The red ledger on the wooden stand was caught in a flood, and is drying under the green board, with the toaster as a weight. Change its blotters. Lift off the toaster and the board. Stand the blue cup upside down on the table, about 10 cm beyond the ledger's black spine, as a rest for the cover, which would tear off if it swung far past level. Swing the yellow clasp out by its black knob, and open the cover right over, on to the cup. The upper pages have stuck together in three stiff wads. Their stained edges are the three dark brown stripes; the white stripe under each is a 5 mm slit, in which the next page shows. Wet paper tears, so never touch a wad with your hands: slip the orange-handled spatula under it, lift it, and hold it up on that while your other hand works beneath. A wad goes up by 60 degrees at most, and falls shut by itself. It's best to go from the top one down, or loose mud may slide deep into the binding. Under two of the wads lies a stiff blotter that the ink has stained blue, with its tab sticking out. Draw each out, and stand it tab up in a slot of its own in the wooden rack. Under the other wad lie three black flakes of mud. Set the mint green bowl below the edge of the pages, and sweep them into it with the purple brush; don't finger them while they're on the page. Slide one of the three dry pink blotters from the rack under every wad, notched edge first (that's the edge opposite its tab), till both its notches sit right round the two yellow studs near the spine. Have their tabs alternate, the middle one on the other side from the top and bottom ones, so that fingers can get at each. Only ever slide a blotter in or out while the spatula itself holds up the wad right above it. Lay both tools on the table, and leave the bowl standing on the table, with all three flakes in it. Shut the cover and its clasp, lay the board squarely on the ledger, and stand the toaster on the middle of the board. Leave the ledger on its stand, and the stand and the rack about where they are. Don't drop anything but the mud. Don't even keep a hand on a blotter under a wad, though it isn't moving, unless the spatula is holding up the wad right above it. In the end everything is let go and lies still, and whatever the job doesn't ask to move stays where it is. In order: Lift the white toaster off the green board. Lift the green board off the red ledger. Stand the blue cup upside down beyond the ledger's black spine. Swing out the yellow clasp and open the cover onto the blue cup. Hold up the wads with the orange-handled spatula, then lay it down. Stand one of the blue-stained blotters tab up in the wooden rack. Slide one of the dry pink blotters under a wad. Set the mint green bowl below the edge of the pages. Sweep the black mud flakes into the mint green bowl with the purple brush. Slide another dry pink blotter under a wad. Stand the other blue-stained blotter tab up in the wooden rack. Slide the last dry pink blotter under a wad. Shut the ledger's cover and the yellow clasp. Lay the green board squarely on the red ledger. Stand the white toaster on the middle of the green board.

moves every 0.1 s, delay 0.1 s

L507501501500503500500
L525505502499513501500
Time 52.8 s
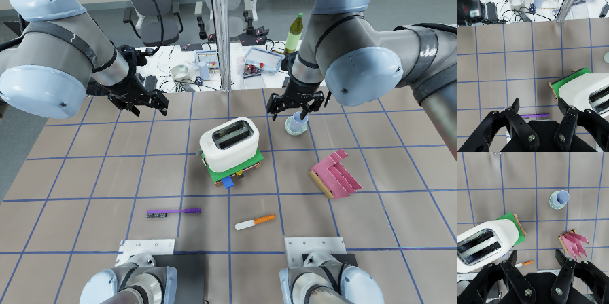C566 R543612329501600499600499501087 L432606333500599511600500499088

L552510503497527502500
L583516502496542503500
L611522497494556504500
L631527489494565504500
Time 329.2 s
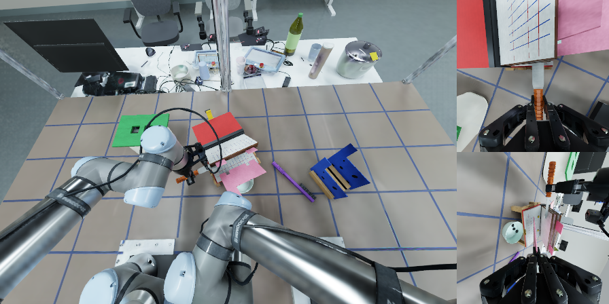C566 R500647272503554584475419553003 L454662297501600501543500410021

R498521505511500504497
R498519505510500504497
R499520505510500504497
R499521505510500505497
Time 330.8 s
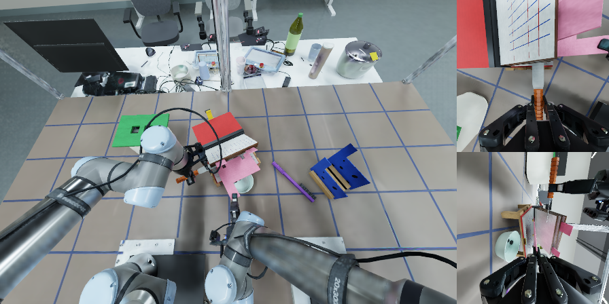C566 R498666277496521598491403521003 L454662297501600501543500410021

R500519505510500504497
R500516504508500503497
R500514505507500503497
R499512506506500502497
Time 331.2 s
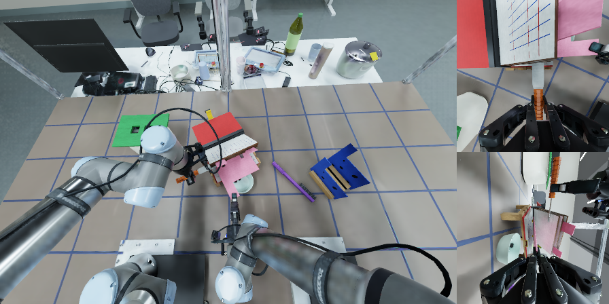C566 R497671278495512599495401512003 L454662297501600501543500410021

R499511507505500502497
R498510507504500502497
R498509507504500501497
R498508506503500501497
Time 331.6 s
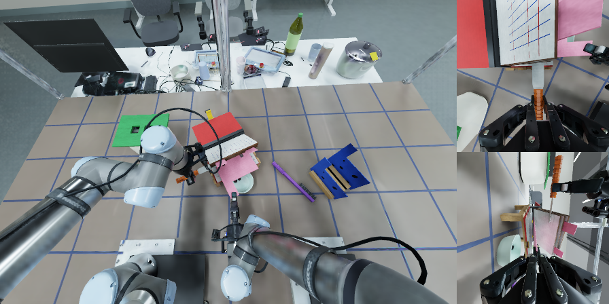C566 R497673280495508600497400508003 L454662297501600501543500410021

R498507506503500501497
R499507505
R499506505503500501497
R499506504
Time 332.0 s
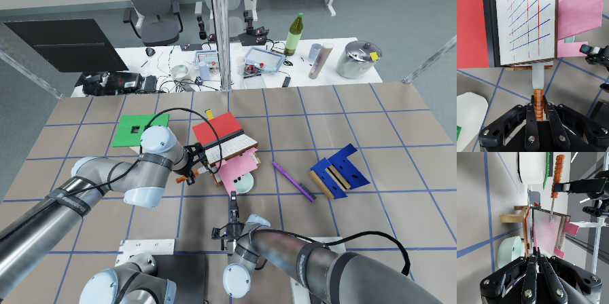C566 R496674281494505600498400505003 L454662297501600501543500410021

R499505504
R499505503
R499505503502501500497
R500505503
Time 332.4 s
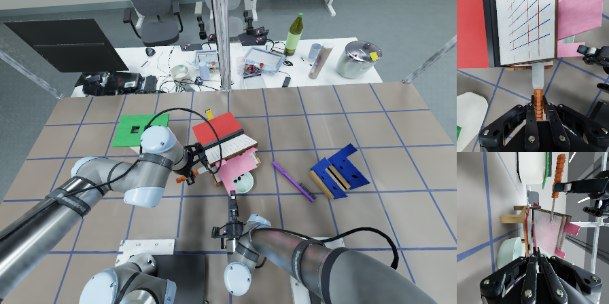C566 R496675282494504600498400504003 L454662297501600501543500410021

R500504503
R500504503502500501497
R500504503
R500504502
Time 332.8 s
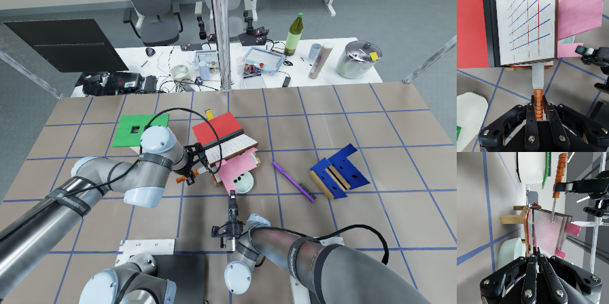C566 R496676283495502600499400502003 L454662297501600501543500410021

R500504502
R500504502501500500497
R500504503
R499504503502500500497
